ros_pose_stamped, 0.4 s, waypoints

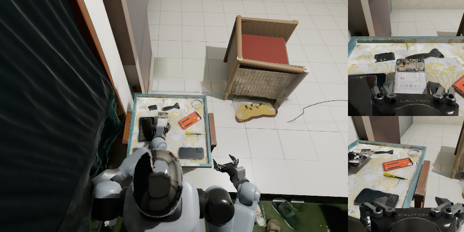R 295 -315 169, 78 23 -58, 27 -96 -2, 101. L 576 49 53, 82 -1 -57, -2 -100 0, 75. Camera -92 -42 1332, 49 1 -87, 2 -100 0
right_pose: {position: {x: 0.2954, y: -0.3145, z: 0.1693}, orientation: {x: -0.882, y: -0.117, z: -0.451, w: 0.073}}
right_gripper: {position: 0.1010}
left_pose: {position: {x: 0.5763, y: 0.0494, z: 0.0527}, orientation: {x: 0.887, y: -0.008, z: 0.462, w: 0.002}}
left_gripper: {position: 0.0745}

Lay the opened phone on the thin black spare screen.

left_pose: {position: {x: 0.5580, y: 0.1040, z: 0.0523}, orientation: {x: 0.886, y: 0.034, z: 0.462, w: -0.017}}
left_gripper: {position: 0.0330}
